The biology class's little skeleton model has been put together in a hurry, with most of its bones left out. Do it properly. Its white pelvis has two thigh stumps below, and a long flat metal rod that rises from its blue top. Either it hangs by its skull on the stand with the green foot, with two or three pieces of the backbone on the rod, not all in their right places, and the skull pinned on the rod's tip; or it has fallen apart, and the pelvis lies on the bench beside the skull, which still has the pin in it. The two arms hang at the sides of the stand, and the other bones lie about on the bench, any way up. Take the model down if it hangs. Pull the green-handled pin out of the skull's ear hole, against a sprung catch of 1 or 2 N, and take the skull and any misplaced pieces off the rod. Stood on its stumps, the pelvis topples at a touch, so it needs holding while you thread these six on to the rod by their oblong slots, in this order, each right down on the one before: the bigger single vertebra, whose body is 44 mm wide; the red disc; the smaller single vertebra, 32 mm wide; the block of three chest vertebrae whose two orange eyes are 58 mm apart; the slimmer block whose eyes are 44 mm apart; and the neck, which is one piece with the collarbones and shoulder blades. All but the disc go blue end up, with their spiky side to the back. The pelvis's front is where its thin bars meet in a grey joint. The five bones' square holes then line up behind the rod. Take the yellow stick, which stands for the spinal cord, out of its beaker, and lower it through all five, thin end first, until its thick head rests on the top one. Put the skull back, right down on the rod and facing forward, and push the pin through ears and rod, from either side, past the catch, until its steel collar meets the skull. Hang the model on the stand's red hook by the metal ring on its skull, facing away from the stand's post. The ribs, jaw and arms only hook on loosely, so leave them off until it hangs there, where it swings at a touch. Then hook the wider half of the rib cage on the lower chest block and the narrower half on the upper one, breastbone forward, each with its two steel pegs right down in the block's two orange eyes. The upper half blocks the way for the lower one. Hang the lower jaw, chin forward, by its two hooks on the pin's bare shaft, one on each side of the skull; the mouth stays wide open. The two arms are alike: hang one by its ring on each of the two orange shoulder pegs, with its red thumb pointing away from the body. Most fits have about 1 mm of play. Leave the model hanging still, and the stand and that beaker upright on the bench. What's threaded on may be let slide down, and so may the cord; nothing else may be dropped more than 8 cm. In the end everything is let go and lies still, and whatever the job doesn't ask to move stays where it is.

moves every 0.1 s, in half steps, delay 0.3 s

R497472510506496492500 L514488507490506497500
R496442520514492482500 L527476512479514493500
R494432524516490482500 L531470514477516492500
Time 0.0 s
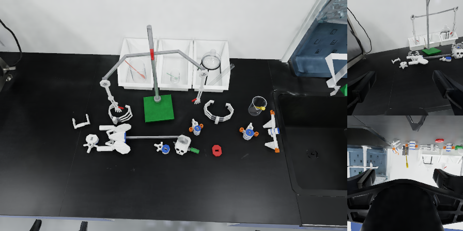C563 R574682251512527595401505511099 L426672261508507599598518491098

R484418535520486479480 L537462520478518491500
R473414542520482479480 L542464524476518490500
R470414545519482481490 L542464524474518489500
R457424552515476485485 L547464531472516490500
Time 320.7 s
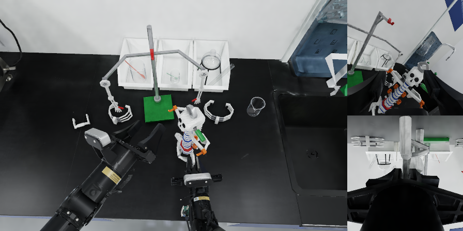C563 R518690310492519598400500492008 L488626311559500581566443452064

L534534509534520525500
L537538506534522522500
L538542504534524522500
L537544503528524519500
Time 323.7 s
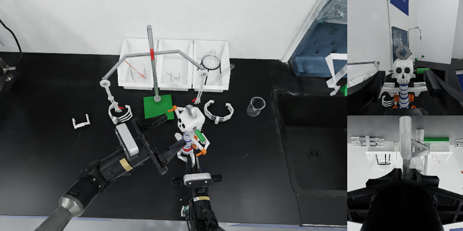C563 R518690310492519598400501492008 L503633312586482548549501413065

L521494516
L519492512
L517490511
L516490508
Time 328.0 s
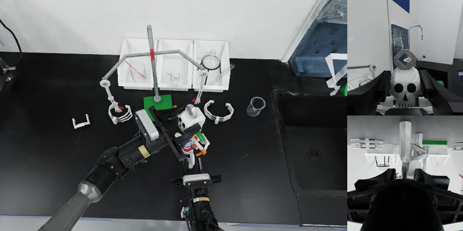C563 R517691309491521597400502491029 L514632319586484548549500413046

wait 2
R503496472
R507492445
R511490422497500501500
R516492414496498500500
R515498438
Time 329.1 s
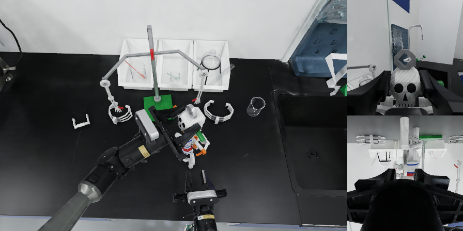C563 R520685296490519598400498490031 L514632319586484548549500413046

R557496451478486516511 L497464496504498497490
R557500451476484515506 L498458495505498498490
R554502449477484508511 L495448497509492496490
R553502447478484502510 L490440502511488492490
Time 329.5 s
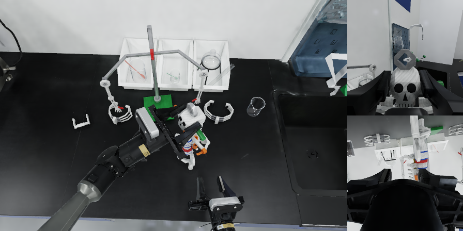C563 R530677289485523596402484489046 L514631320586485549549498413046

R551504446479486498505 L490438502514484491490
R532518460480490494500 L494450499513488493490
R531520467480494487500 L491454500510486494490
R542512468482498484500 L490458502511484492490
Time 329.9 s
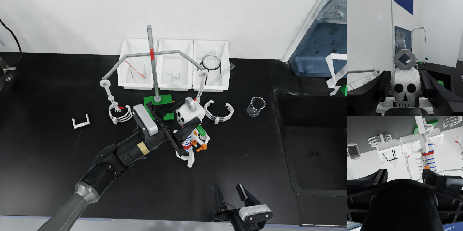C563 R540671283478525594405472486058 L513626321584483552552498415046

R553500464482498479500 L488456501513480493490
R533508477482498484500 L492460498512486495490
R534504482481502481500 L490466497509484496490
R545500483478508477500 L490470497509484496490
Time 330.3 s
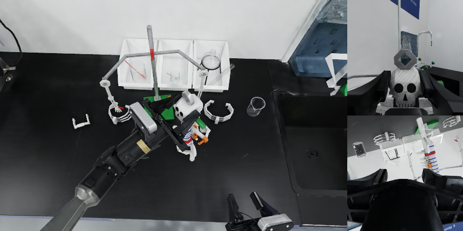C563 R549665275477528593405472485058 L511621323578479559561499420046

R558490481477512474500 L488468496511480497490
R541504487478510482500 L493472492512486499490
R543506487476514485500 L493476492512486499490
R553500485476518485500 L490476493510484498490
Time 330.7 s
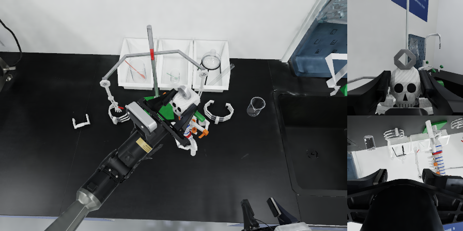C563 R557659271483532593402481489058 L509618325570477567569498428046

R563494483474522484500 L490476493511480501490
R565490480472524485500 L487476495511476501490
R566490478471526487500 L484474496511474501490
R553500485473520490500 L488474493512478502490
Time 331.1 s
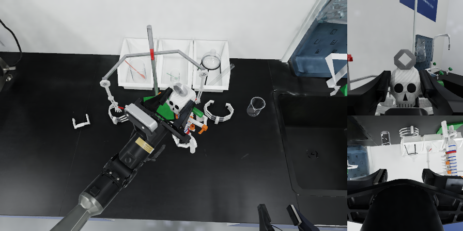C563 R566653266496536593400491499058 L507618327562477575576496435046

R540510492476516494500 L487474495512474502490
R529514497477512497500 L483472498513470505490
R525514500478510500500 L478468502513466505490
R527512501479512500500 L475462505515462506490
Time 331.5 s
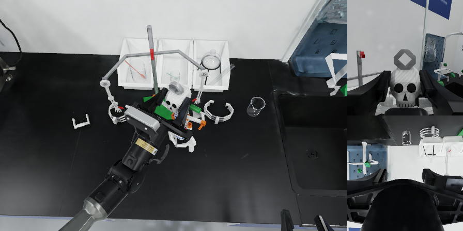C563 R576647261512541590401500514058 L504619328551479583584494446046

R518518505481508501500 L473464508517462507490
R510526512483502502500 L477472510515460510490
R505530516484500505500 L478480511511462513490
R500530518484498505500 L484484509509464516490
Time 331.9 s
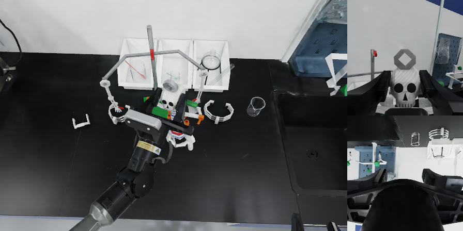C563 R580644258519543588402503520058 L501619329538481590591491460046

R497530519484498505500 L486488509507466517490
R497530519484498505500 L489490508506466519490
R501526516486498504500 L493492510502468522490
R503520511489500503500 L498494512501472523490
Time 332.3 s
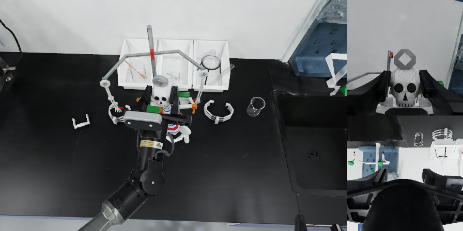C563 R582644257522544587403504522058 L494618333514482597598489484046

R501510507495500502500 L501492523503480524490
R498506504 L507486531507486526490
L513480532509494525490
L518472530511502526490
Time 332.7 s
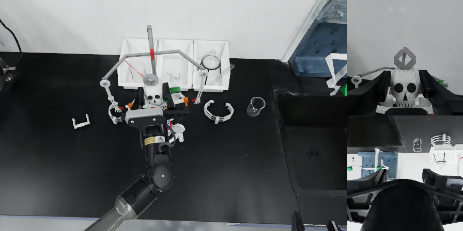C563 R582647259520549585402504521058 L488622336492489599599489507046

L521464529516506526490
L523458526516510526490
L527456521518512525490
L531456514517514527490
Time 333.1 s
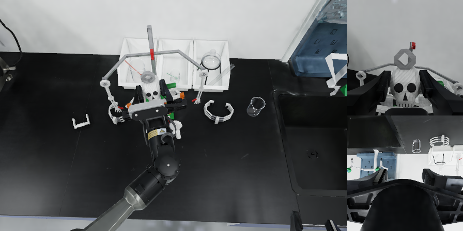C563 R581647259520550585402503521058 L487625340483493598598490516046

L535456514516516526490
L537456515516516526490
L535456519516516526490
L533456515517516527490
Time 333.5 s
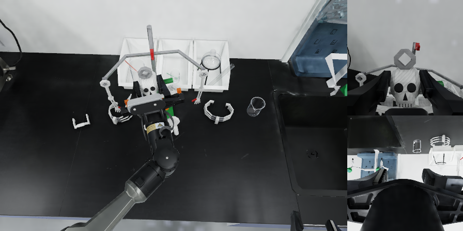C563 R581647259520550584402504521058 L485625344481493598598490519046

L534456509517516527490
L535456503518514525490
L537454499518516525490
L537452499518516525490
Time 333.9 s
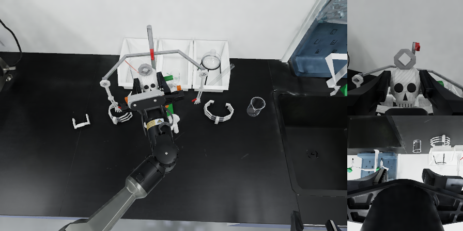C563 R581647259520550584402504521058 L485626347481494598598490519046

L537452499518516525490
L532454499516514525490
L526460498516510522490
L515464497513506518490
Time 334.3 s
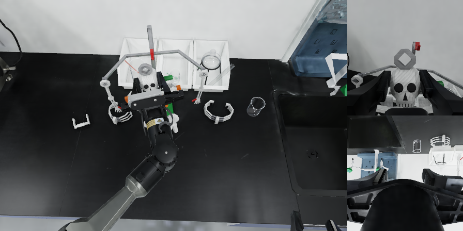C563 R581647259520550584402504521058 L485626347482493598598491518046

L506470497511502513490
L502478496509500509490
L497486496504498505490
L496492498
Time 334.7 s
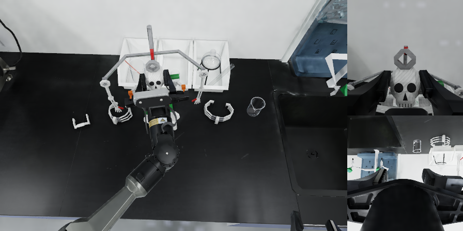C563 R581647259520550584402504521058 L489623348489488599599498511046

L496496498
L496498498
hold
hold
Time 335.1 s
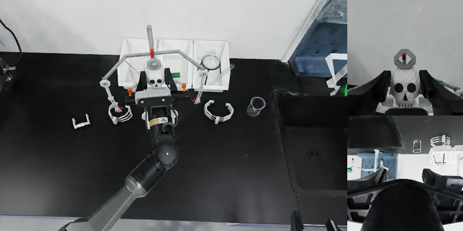C563 R581647259520550584402504521058 L490620348490485598599501510046

hold
hold
hold
hold
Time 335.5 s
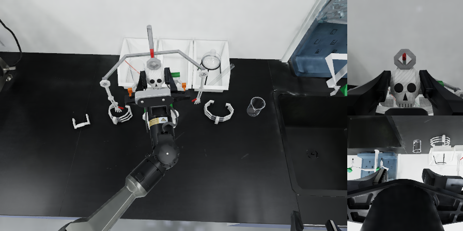C563 R581647259520550584402504521058 L490620348490485598599501510046

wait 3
L499498502
L501496503503500499490
L502496505
L503498508504502500490
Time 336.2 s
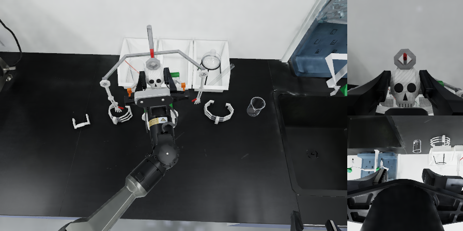C563 R581647259520550584402504521058 L489620348489485598599501511046

L501500514504502505490
L501504519503500506490
L501508523500502504490
L505512525
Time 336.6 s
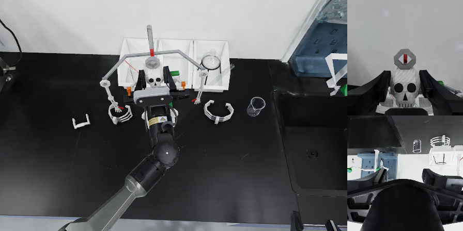C563 R581647259520550584402504521058 L489619348489484598599500511046

L507510526
L507510526
L505508525
L500508525
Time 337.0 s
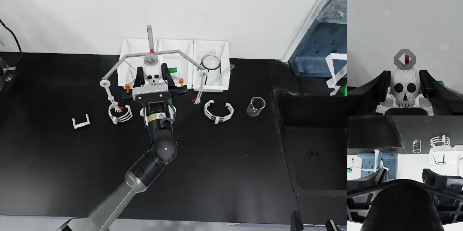C563 R581647259520550584402504521058 L488619351489483598599500512046

L500510521
L501514519500502500490
L501520514
L500524513
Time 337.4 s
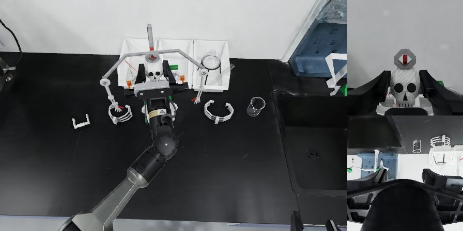C563 R581647259520550584402504521058 L489619353489482598599501512046

L499526511
L497526510
L502516505
L507508504
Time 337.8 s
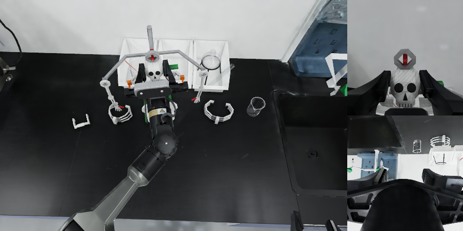C563 R581647259520550584402504521058 L488621354489482598599500512046

L504506505
L504506505
L504506505
L503506504
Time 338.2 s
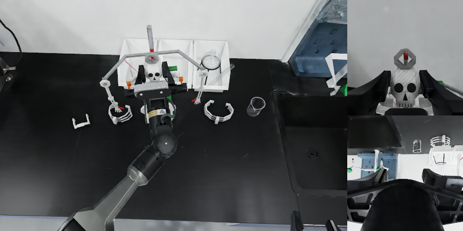C563 R581647259520550584402504521058 L488623355489482598599500511046

L503506504
L504506505
L504506505
L503506504
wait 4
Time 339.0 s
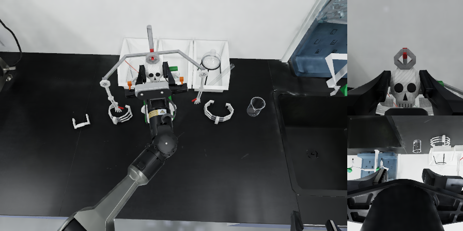C563 R581647259520550584402504521058 L489623355489482598599501511046

L500502500497500501519
L500502500497500501519
L500502500497500501516
L502508501
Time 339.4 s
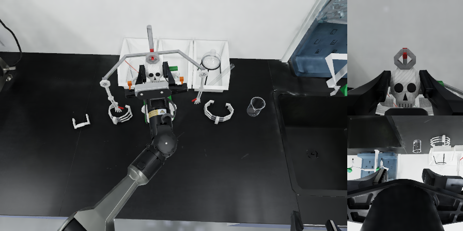C563 R581647259520550584402504521058 L489623355489482598599500511047

L504510502
L504510502
L504510502
L504508502
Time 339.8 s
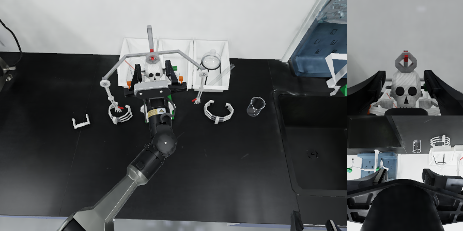C563 R581647259520550584402504521058 L488622355489481598599501511064

L503506499
L503506499
L502504501
hold
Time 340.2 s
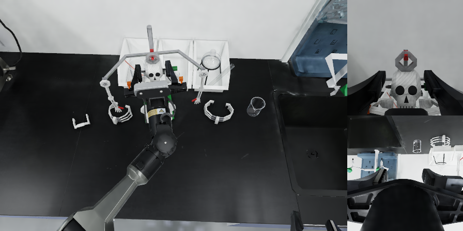C563 R581647259520550584402504521058 L488622355489482598599501511064

hold
R478508520503488504500 L505506482
R454514539507476508500 L509510462
R446518546506472510500 L510508455
R440518554509472514500 L513508446503502499500
R440516559510472515500 L513508441504502502500
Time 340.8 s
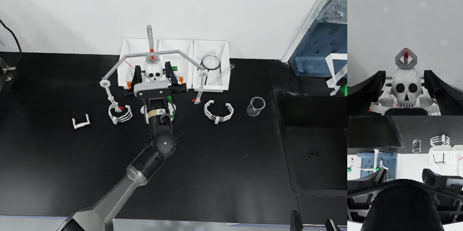C563 R580648260518549585402503519058 L488624354489484598599501511064

R439514560512474515500 L509506439504502502500
R443512565512480515494 L513508446503510504500
R449510571511486517494 L516514452500518504500
R452510574511490517500 L521518457499522506500
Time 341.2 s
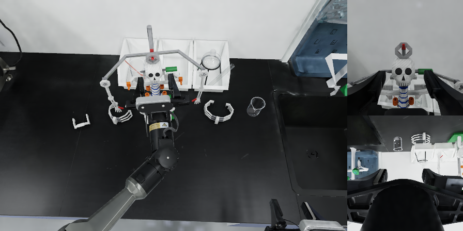C563 R571651269501546589400496503058 L490626346492485599600501508064

R469504551509494514500 L518514471499518506500
R477504553506498510493 L518520478498518508500
R477508560504500509493 L516528482495520509500
R473508574504502509500 L516536482491522509500
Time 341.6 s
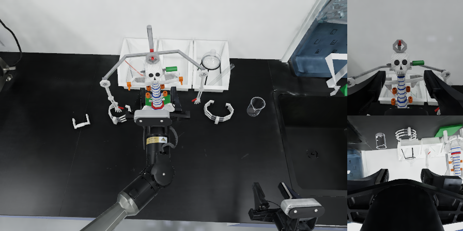C563 R562655281489541590401488493054 L492628338502487599600503498064

R481494553507502508500 L508528489495514506500
R483492554506504505494 L505530491493512505500
R482496560505506503494 L503534490492512507500
R478502572505508503500 L505542487487516507500
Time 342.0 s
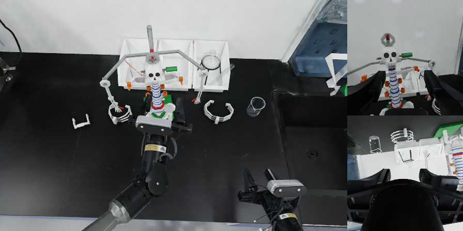C563 R558660292488542590401484494047 L497632333517492598598507483064

R485492551506506501500 L499530493493510505500
R485494551504506500495 L498532495491508504500
R481498558505506498495 L498536495488508505500
R478504568504508497500 L499544493485512508500
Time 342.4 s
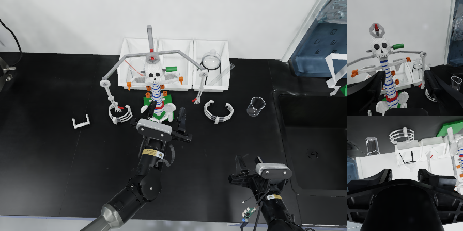C563 R555665302491543590402483498042 L499637330529500596595510472064

R483492545505504498500 L496532498489506503500
R481492544505504496500 L498532499489506503500
R478498550505506496500 L498534499486508504500
R475506561503508495500 L500540500483510507500
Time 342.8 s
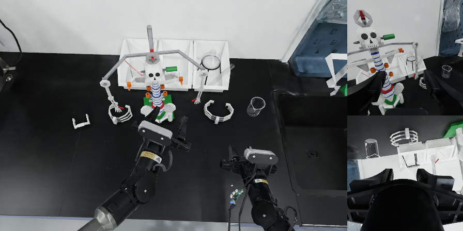C563 R553670312496544590401485504038 L501643327538509592591512461064

R479492541504504497500 L495530504489506503500
R478494538505502496500 L499526506489506503500
R475498543505502496500 L503528506487508502500
R471506555504504493500 L508530506483510502500
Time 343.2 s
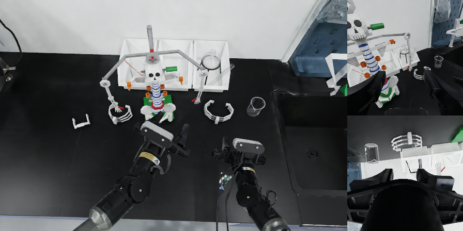C563 R551678321503547588401489510038 L503648325546519587586513451064

R478488538506502497500 L503516511489504499500
R477490535505502498500 L506512514489504499500
R474494541504502497500 L509516518487506500500
R471504550503502495500 L514522521481510501500
